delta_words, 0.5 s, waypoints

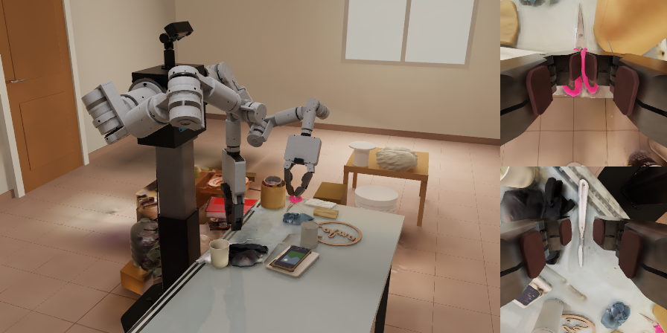R -61 815 1593, -1 100 0, -31 -1 95, 41. L 197 869 1992, -21 84 -51, -92 1 39, 20. Camera 895, 0 34 94, 100 0 0

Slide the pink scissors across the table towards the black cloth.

R left 1 down 1 tipaway 0 close 1 L down 5 away 1 tipaway 0 close 1
